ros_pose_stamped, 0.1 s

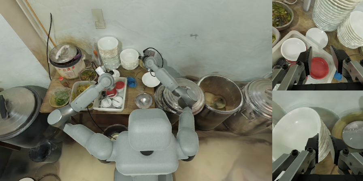R 813 -9 201, 76 22 -61, -5 -92 -39, 20. L 588 247 263, 71 9 -70, 46 -81 36, 33. Camera -144 43 1189, 52 0 -85, -3 -100 -1
right_pose: {position: {x: 0.8135, y: -0.0095, z: 0.2009}, orientation: {x: -0.892, y: 0.104, z: -0.406, w: 0.171}}
right_gripper: {position: 0.0202}
left_pose: {position: {x: 0.5882, y: 0.2466, z: 0.2633}, orientation: {x: 0.874, y: 0.295, z: 0.380, w: 0.075}}
left_gripper: {position: 0.0329}

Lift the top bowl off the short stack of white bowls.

right_pose: {position: {x: 0.8209, y: -0.0057, z: 0.1993}, orientation: {x: -0.893, y: 0.110, z: -0.401, w: 0.172}}
right_gripper: {position: 0.0192}
left_pose: {position: {x: 0.5901, y: 0.2462, z: 0.2628}, orientation: {x: 0.875, y: 0.300, z: 0.372, w: 0.075}}
left_gripper: {position: 0.0323}
